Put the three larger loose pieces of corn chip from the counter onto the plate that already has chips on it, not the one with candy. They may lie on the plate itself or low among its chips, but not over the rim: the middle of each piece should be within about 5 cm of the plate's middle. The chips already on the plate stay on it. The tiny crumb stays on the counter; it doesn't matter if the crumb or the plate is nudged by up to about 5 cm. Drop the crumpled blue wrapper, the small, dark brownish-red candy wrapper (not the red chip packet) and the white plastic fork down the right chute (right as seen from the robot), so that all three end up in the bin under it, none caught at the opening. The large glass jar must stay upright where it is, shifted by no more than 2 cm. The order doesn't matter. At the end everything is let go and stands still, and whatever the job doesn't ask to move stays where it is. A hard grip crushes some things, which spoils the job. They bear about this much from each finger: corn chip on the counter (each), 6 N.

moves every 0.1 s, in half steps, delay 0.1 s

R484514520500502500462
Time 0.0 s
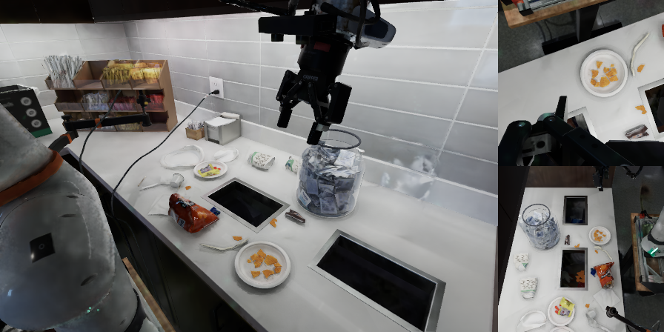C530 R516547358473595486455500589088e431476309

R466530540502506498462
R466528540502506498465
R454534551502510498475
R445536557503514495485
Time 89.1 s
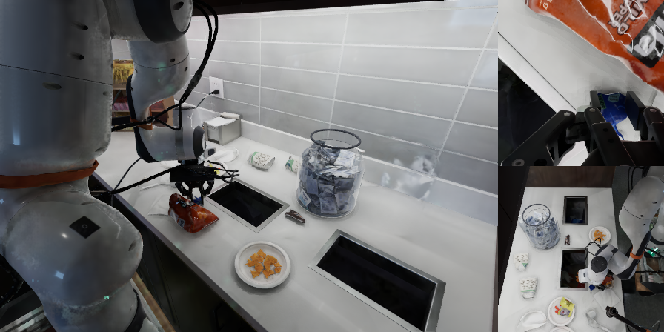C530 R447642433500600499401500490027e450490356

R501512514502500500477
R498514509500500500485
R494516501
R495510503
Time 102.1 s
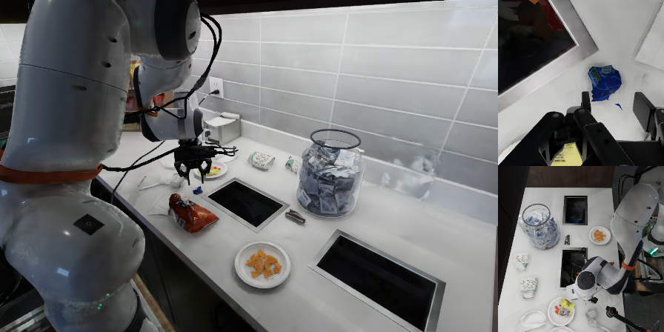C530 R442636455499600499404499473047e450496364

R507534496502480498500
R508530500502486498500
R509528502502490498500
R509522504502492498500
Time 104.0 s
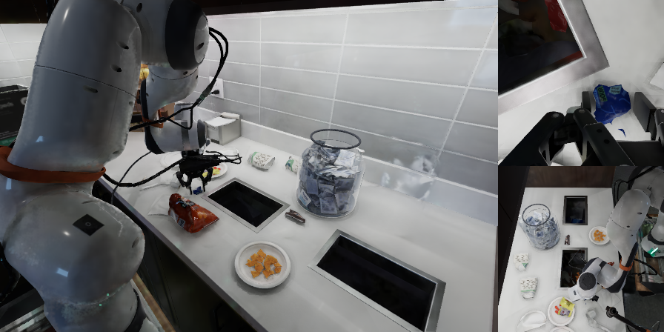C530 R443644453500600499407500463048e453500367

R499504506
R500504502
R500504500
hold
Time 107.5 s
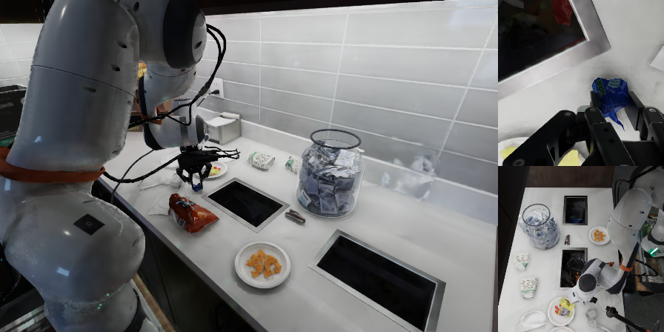C530 R442640456501600501407502464031e452499367

R501478485
R501490485
R499500488
R501504494
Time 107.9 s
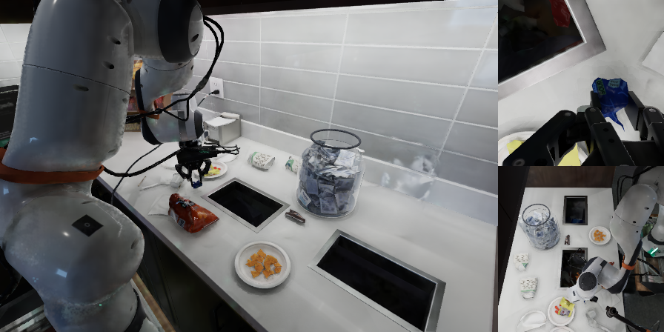C530 R442636455501600500407501464031e451497364

R498506498
R499504504
R499502506
R499502506
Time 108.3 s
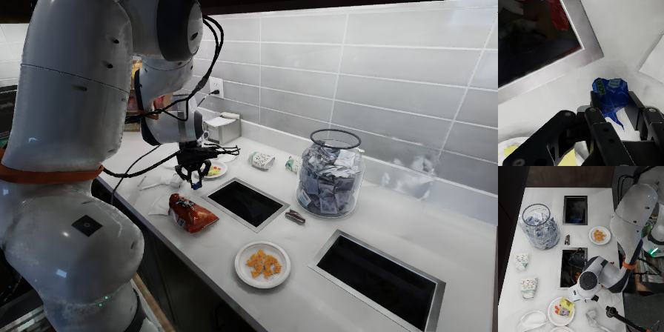C530 R442637454501600500407501463031e451496364

R499502506
R499502506
R499502506
R499502506
R499502504
R499502504
R500504502
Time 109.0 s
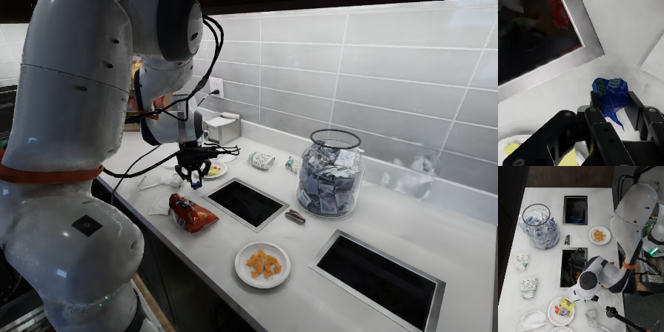C530 R442636454501600500407501463031e451496364

R501482477500504500490
R501460451500510500490
R512448426500514500490
R526440408500516498490
R536440398501516496490
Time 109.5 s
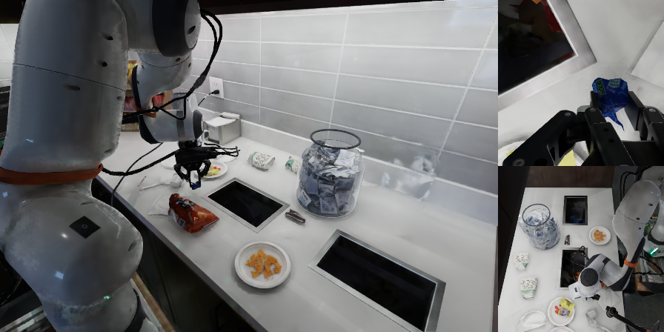C530 R442634450499600500405499468031e451493360

R550454396501516496490
R559468399501514496490
R566478403501514496490
R547484428501510496490
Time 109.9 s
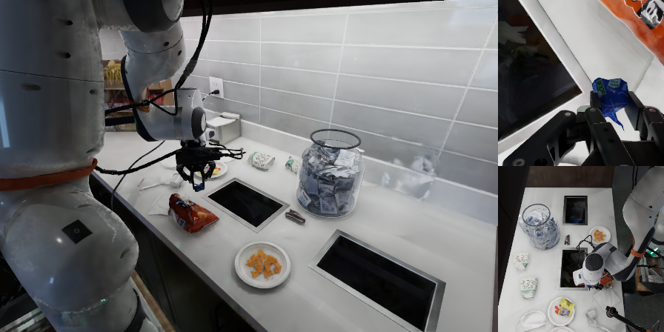C530 R450629438499600500403499476031e448486350

R548486432501510496490
R550488431501512496490
R561488425502514498490
R550488440501510496490
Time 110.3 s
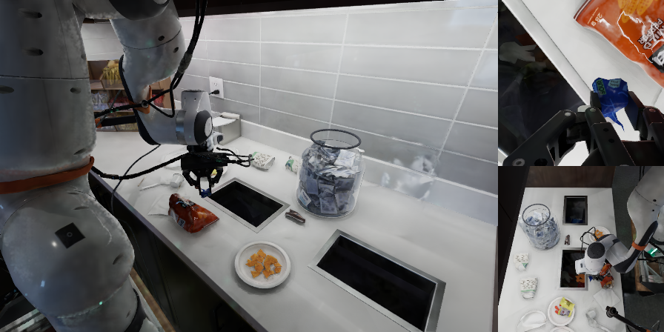C530 R457628429499600500402499482031e447483344

R555488436501512496490
R555486434501512496490
R563488426502514498490
R550486442501510496490
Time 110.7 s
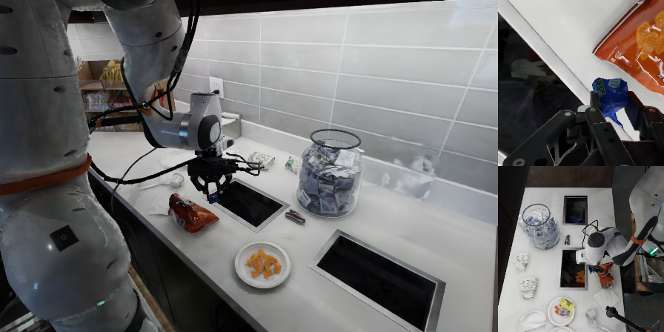C530 R465628421499600500401499489031e446481340

R554486441501510496490
R556486440499512496490
R565488432500514498490
R549488446502510498490
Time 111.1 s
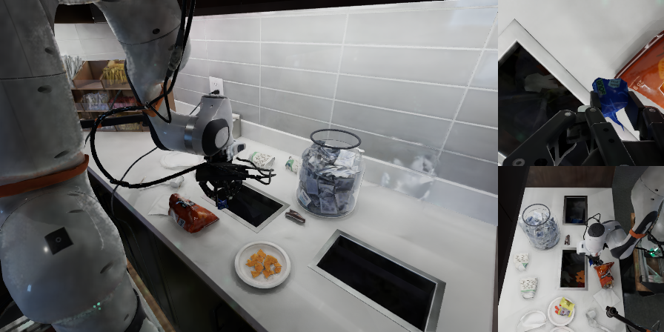C530 R474628413499600500400499495031e445480337

R553490445502510498490
R557490444501512496490
R566490438499514496490
R553488451500510498490
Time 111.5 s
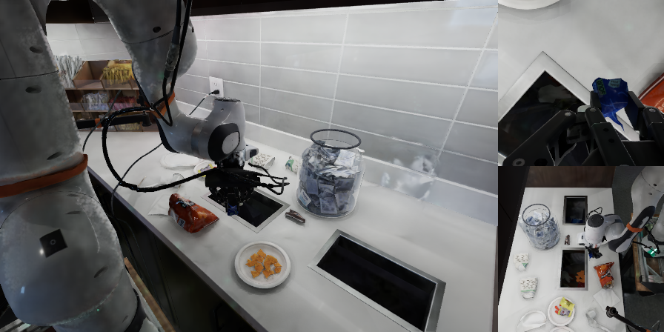C530 R483628405499600500400499502031e445479334

R556488450502510498490
R560490450502512498490
R569490443500514498490
R553490455500510498490
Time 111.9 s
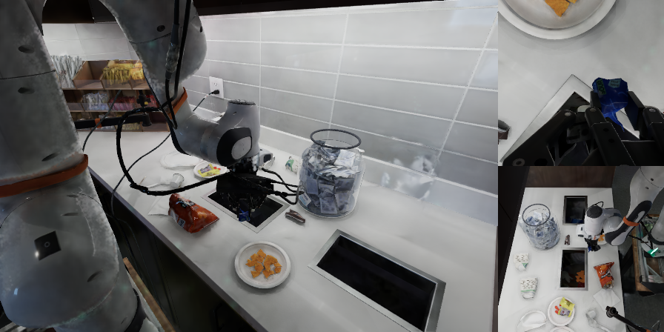C530 R492628398499600500400499508031e447479332

R556490457500510498490
R560492458500510498490
R574492455500512498490
R560492466500510498490
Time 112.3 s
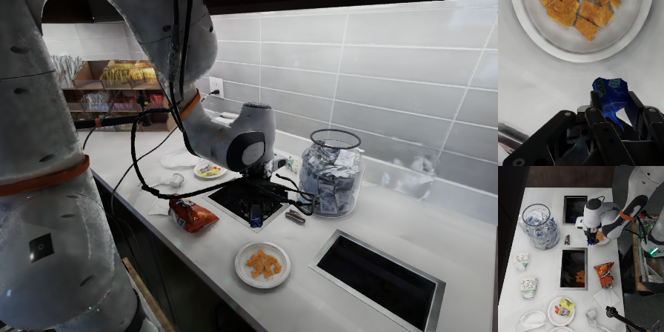C530 R501628391500600500401500515031e448479331

R567492469500510498490
R571496470500510500490
R582498465498512500490
R566502473498510500490
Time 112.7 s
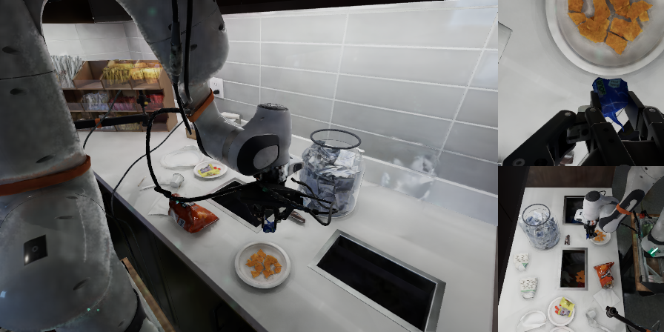C530 R511627386501600501402501521031e450479329

R570504474498510502490
R574506473497510503490
R585506469497512503490
R567506477497510503490
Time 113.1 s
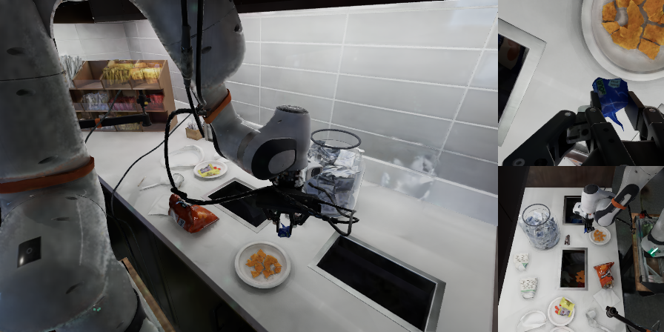C530 R521627381502600502404501527031e454480329

R570506474497510505490
R574506473495510505490
R585504469495512505490
R568504476497510505490
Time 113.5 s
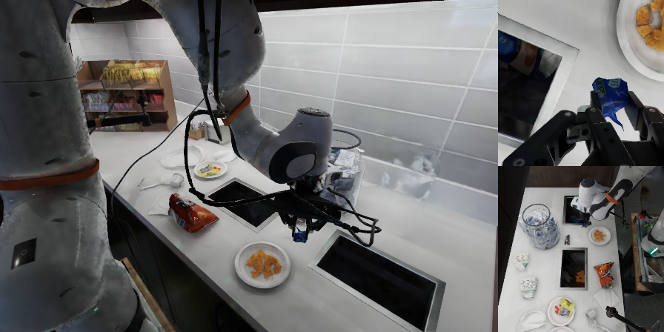C530 R532627376502600502406501533031e459482330

R572506476497510505490
R574508473497512505490
R586508470497514505490
R567506477497510505490
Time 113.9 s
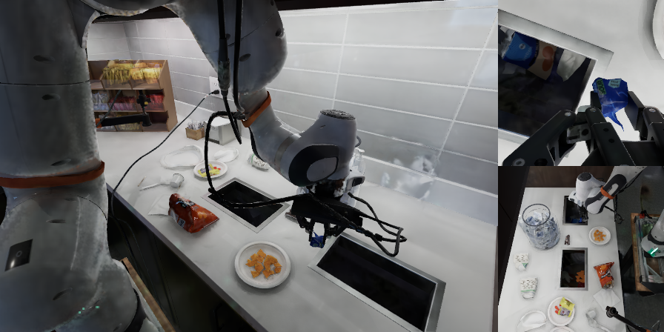C530 R542627372502600501408501539031e464484330

R570508476497510505490
R574510475497512505490
R586510470497514505490
R568510476497510505490
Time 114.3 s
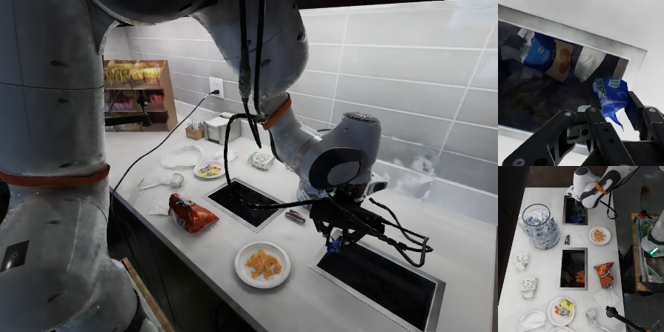C530 R553627368502600501411501545031e469486330

R567520479497510505490
R562528482499510506490
R558530485499510506490
R556530483499508504490
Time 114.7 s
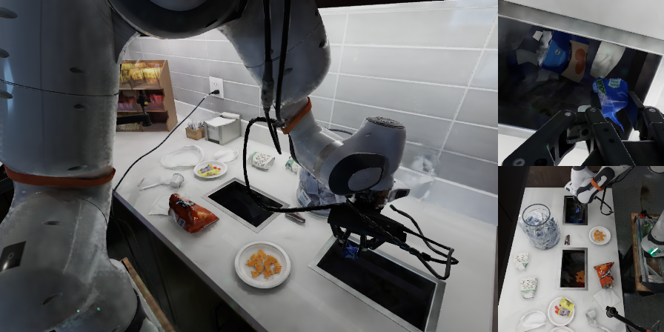C530 R562629364502600501413501550031e475490331

R542524488497506505490
R533522493497504505490
R528520496497504505490
R523518495497504505490
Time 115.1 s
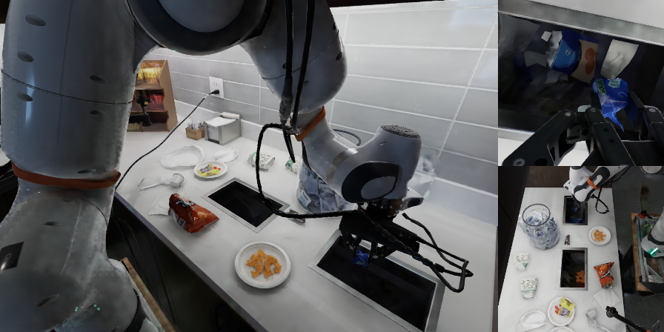C530 R568632362502600501415501552031e480493332

R523518493499504504490
R521518493499504504490
R521518493499504504490
R521518493
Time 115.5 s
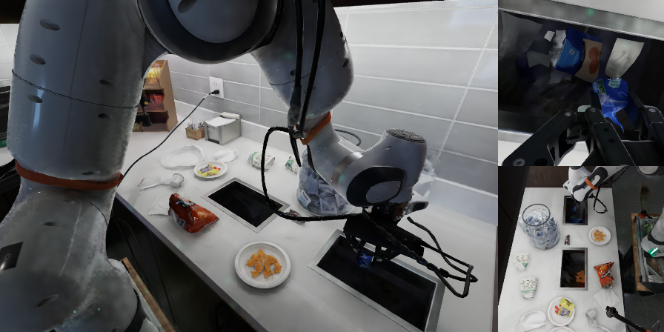C530 R571634361502600501416501554031e482495332

R518516496
R512512497
R508508498
R506506499497500505520
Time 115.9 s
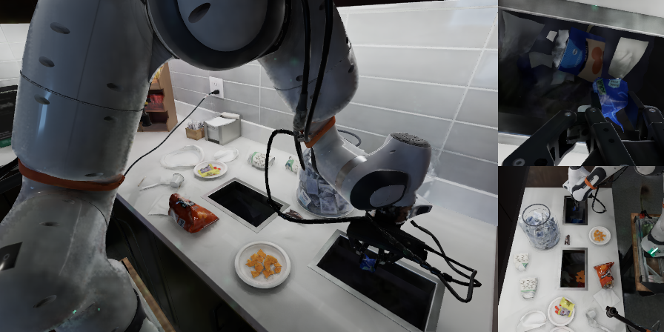C530 R572635361502600501416501555031e484496332

R506504499497500505520
R504504499497500505520
R504504499498500502513
R504504499
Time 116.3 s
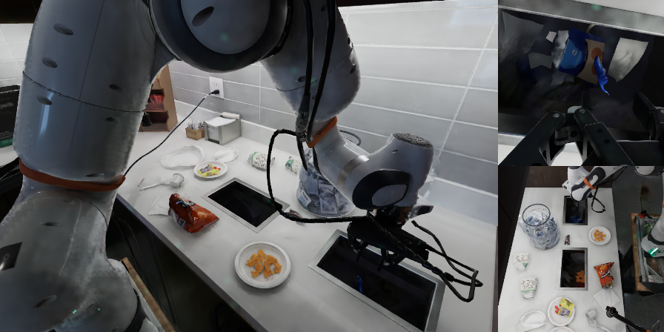C530 R573635361500600501416500555049e485497332

hold
hold
hold
hold
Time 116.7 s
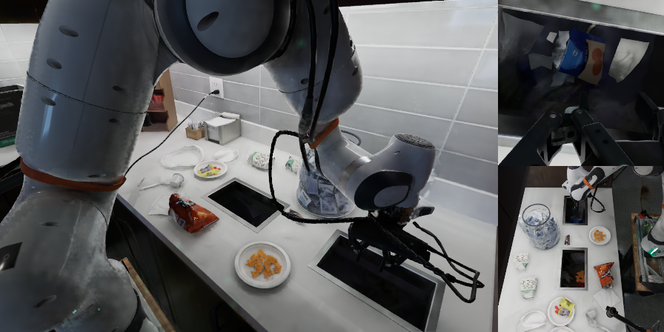C530 R573636361500600500416500555051e485498333

hold
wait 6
R486476518502502498500
R471452537505504497500
R454448560509506494477
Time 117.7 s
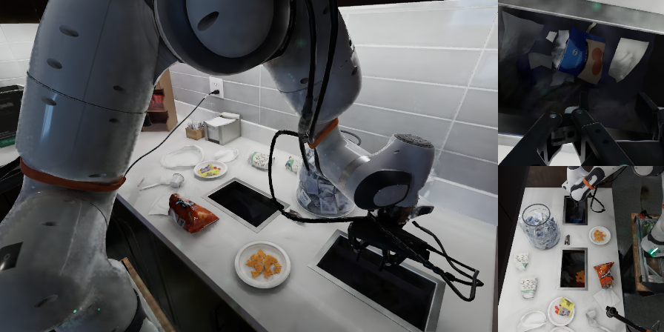C530 R573636362500600500416500554051e484497333

R436450572511510493477
R423460577511512493481
R437474555509510494490
R436484553510510492500
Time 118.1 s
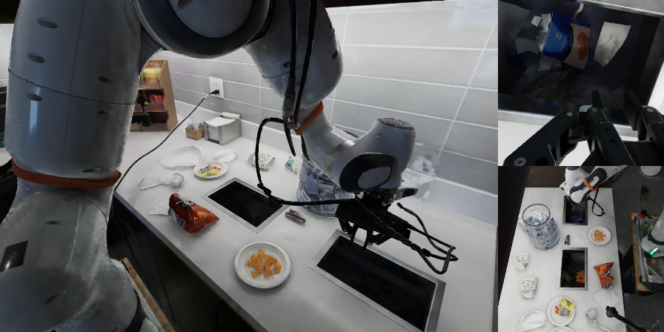C530 R567630372502600504417499555028e479493334

R439490555510512492500
R432492562512514491500
R442492552510512492500
R440490554510512492500
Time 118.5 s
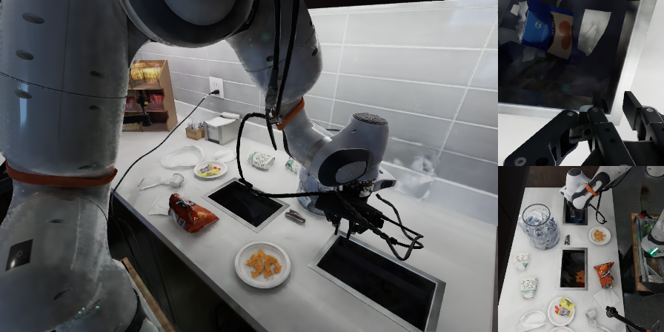C530 R560629381505600508418499557028e475491335

R439488557512512491500
R433486566512514491500
R444486552510512492500
R443486556510512492500
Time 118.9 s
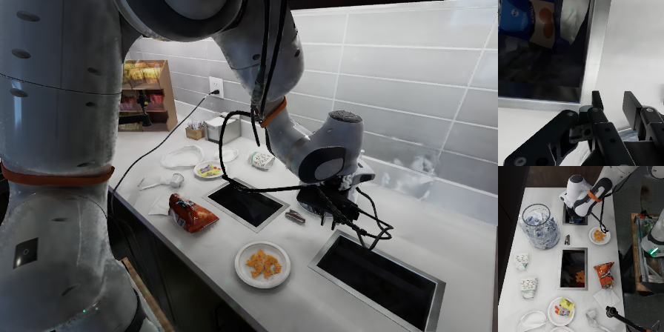C530 R553629391509599512419500559028e472490337

R446488559510512492500
R442488568512512491500
R452490552510510492500
R458492559510512492500
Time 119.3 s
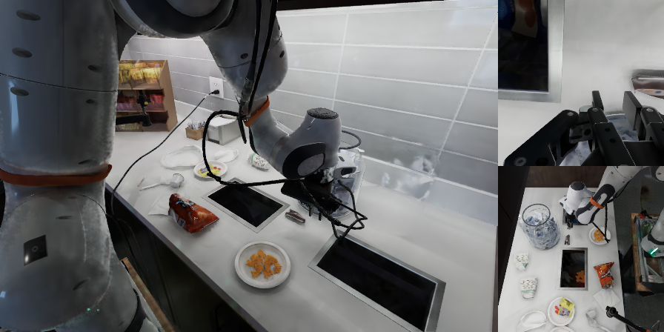C530 R546629401512598516421500561028e469489340

R464492566510512492500
R469492564510512492500
R477508571507508494500
R488526572503506495500
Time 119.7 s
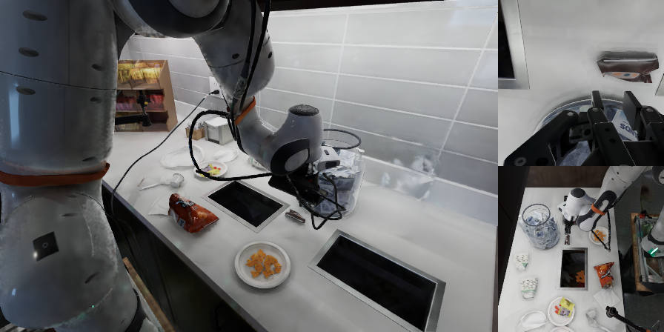C530 R540628411516597520423499564028e467489343

R500550553501506496500
R508568537501506496500
R513574520
R515572511
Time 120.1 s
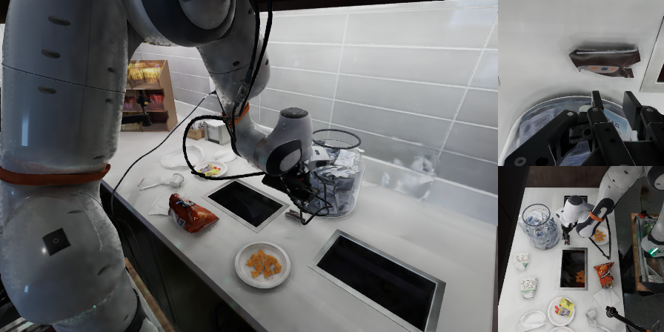C530 R538633418516597520424499565028e468493348

R514554509
R512540510
R508522510
R506510507
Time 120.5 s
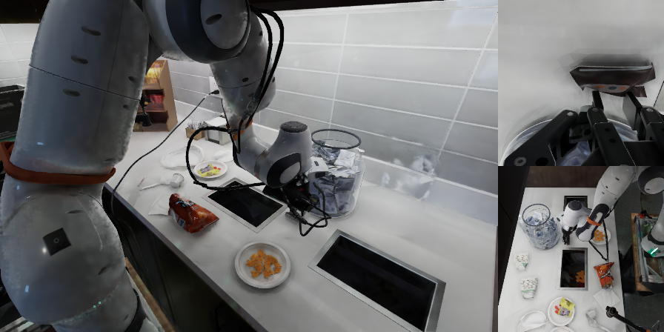C530 R539641418517597520424500565028e472497352

R498508500
R493508495
R485506487
R477504481
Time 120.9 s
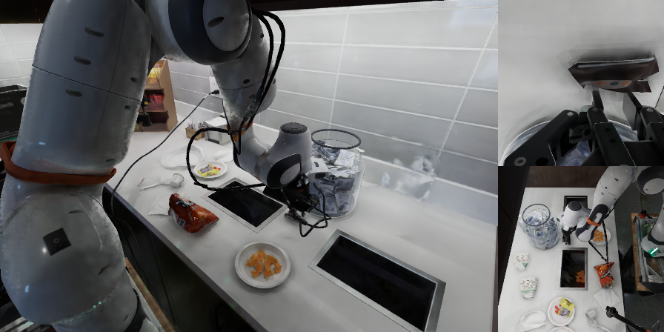C530 R539642418517597520424500565028e473498352

R470502474
R467500471
R465496471
R462496470
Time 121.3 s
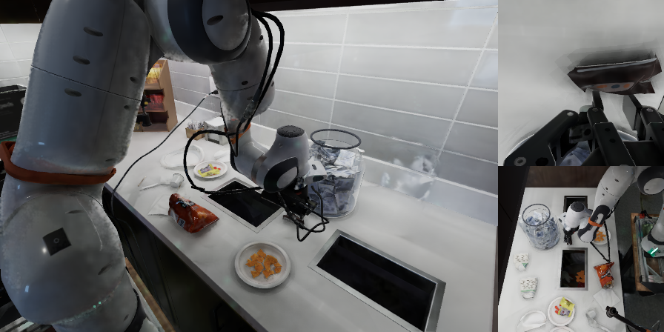C530 R537643416518596520424501565028e472497352

R465496473
R468496476
R474484483495508507500
R478470486490514512500
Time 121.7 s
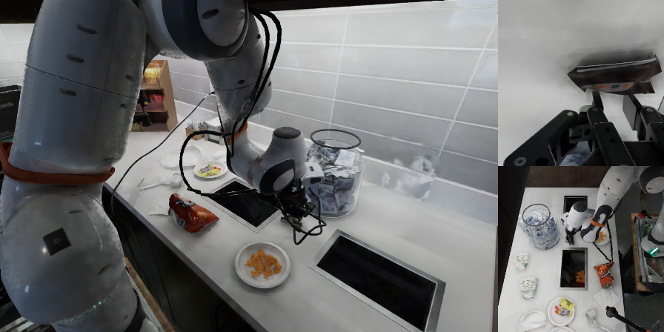C530 R535643414518596520424501565028e471496351

R481448478482522520526
R486428472477528524526
R493432469480526521523
R497448468485522516514
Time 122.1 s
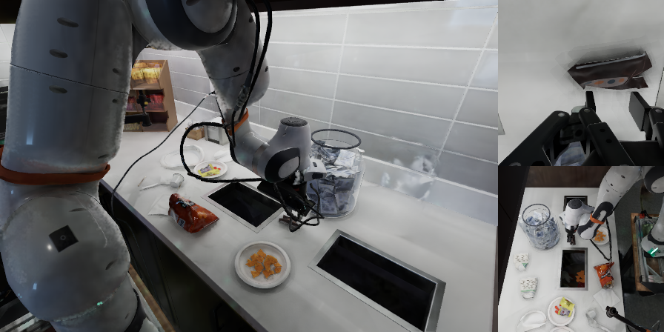C530 R533638411509599510430499572044e468493350

R497470468488516511505
R497486468490514508500
R496492472491512506500
R497492476491512506500
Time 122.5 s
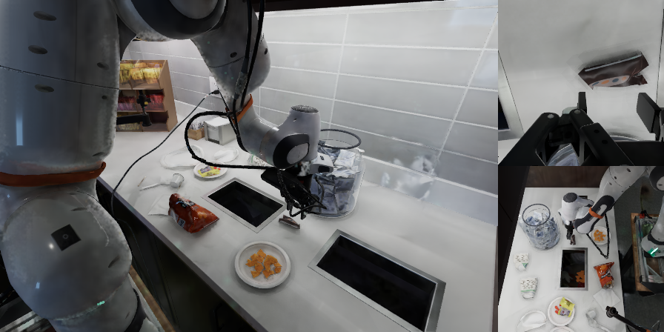C530 R533633407503600504436499576054e465490347

R497490476491512506500
R500488480493510504500
R499488486495546503500
R500490490496582501500
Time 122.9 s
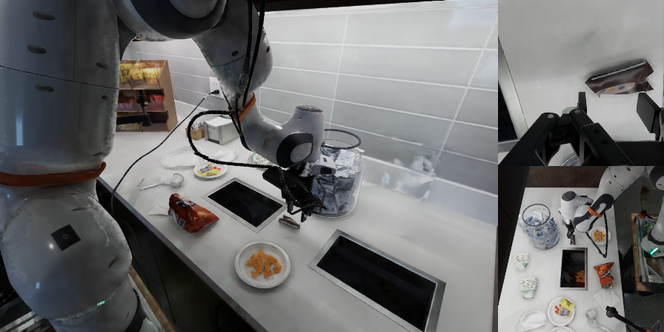C530 R533633404500600501440499580054e465490347

R497490495498610500500
R494492499498624500500
R490492502500630500500
R490494502500634502500
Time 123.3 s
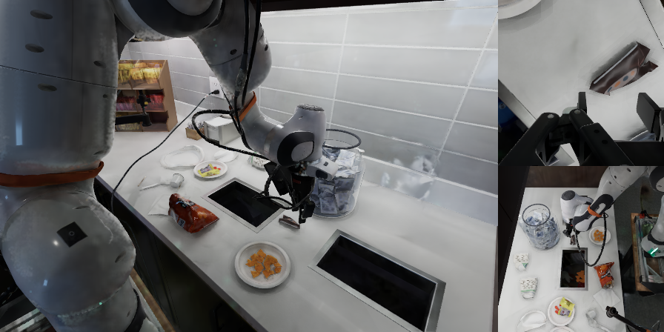C530 R534633403501600500487500599054e464490348

R490496500500634502500
R491498498500634502500
R493500497500596502500
R491502498500558502500
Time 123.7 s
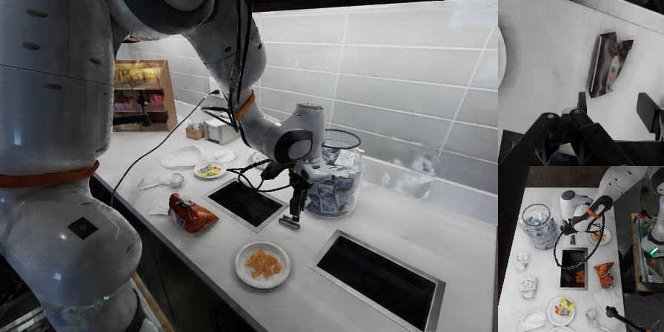C530 R534632404501600500549499587054e462490350

R491504496498530502500
R493504495498518502500
R493504495498512502500
R493504497500510502500
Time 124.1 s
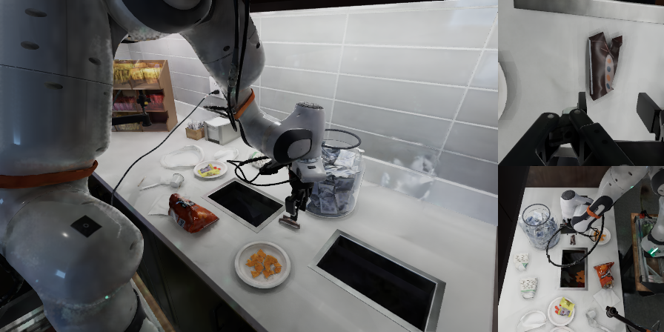C530 R534631404501600500562500579054e461490350

R493504497500506500500
R495504497
R495504497
hold
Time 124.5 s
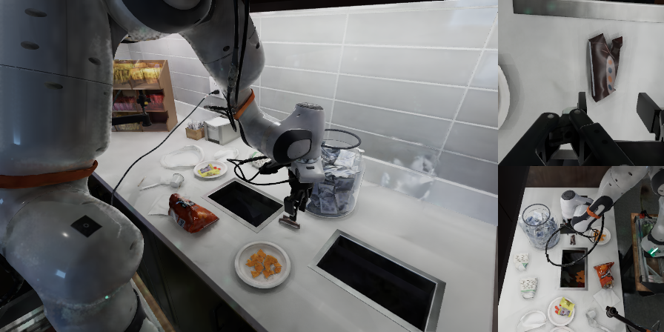C530 R533632403500600500565500576054e461490350

hold
hold
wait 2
R492512510
R480528519500496500500
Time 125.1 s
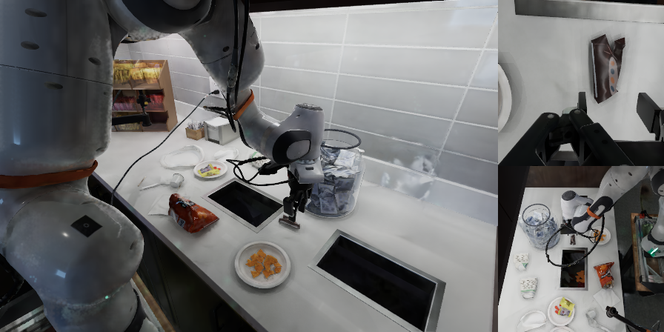C530 R532632403500600500565500576054e461490351

R474542522
R475552524500496500500
R482552518
R489548513
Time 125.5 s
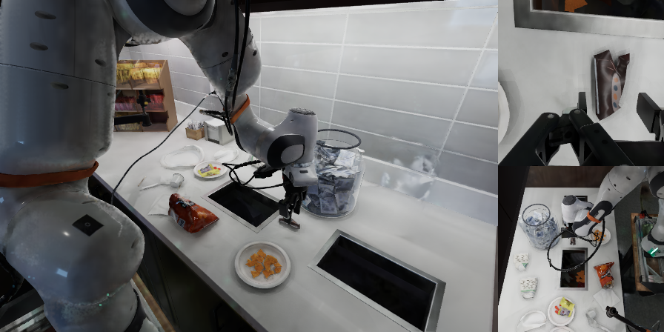C530 R529637405500600500563500578054e461492353

R496538509
R500530508
R502520508
R502514510
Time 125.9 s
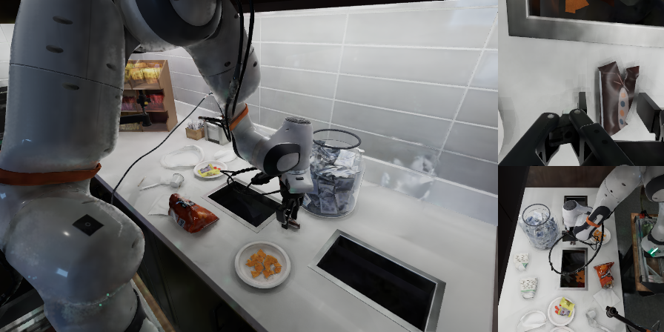C530 R528642406501600499563500578054e462494356

R504508509
R504506509
R504504509502498502460
R504504509502498502460
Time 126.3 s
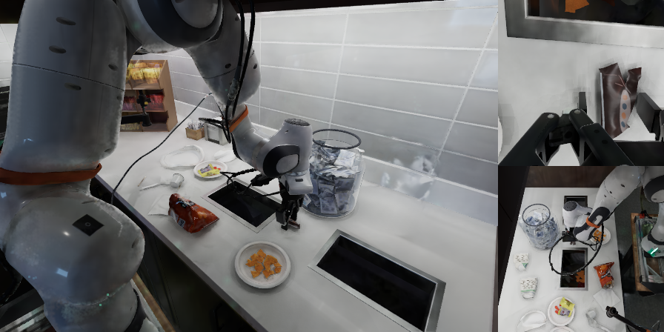C530 R528643406501600499563500577052e463495357

R504504507502498502460
R505504505502498502460
R507504503500498502467
R504504501500498500467
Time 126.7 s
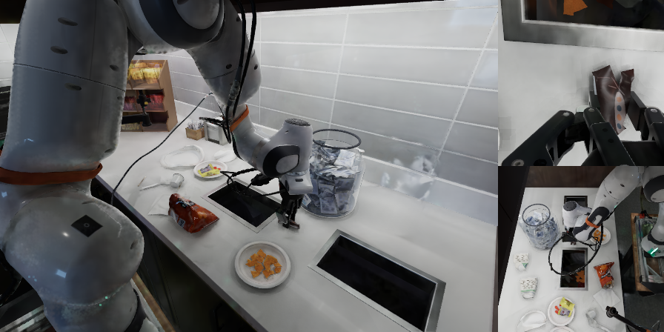C530 R528643407500600500563500577033e463495357

R502504500500498500467
hold
hold
hold
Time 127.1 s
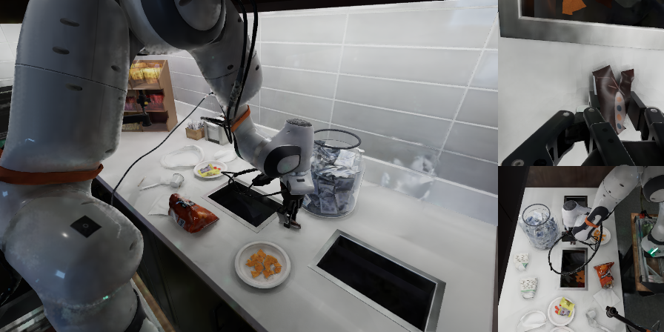C530 R528643407500600500563500578033e463495357

hold
R498498498
R498494498
R498486498
R498476498
R498464498
R498450498
R495452497
R495456495
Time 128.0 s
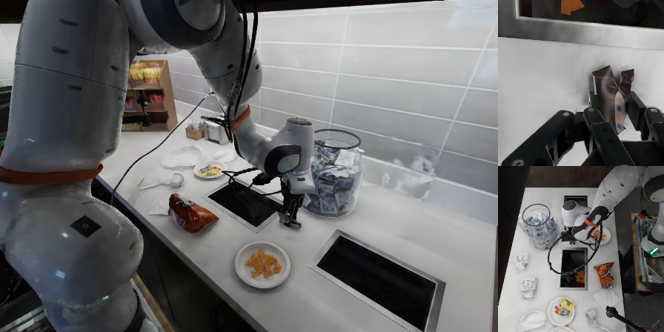C530 R529642408501600501563499578033e463495356

R494462491
R493468489
R493472487
R493472487
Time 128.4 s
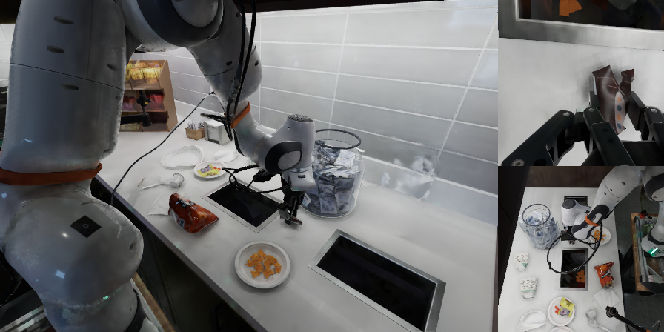C530 R529640408500600502563498578033e463494355

R493474489
R492480494
R490490494
R491500496
